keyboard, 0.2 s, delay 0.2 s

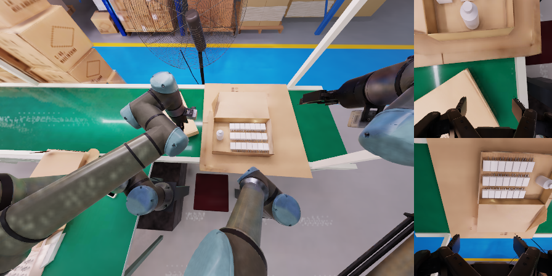R 370 354 274, 0 87 48, -100 -1 4, 87. L -145 573 285, 0 100 -2, -15 -2 -99, 75. Camera 776, -3 93 37, 100 4 0

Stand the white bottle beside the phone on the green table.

L> d55 w4 q1 x5
